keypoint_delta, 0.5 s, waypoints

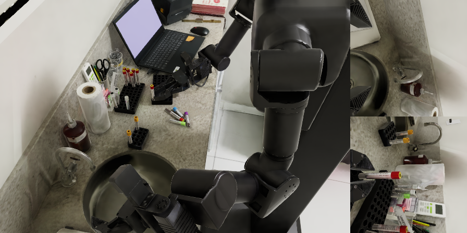R -86 888 927, -84 24 -49, -50 0 86, 19. L -172 691 336, -69 58 44, 55 1 84, 103. Camera 932, 0 74 67, 100 0 0

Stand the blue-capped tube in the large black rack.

R518495510502498496497498505
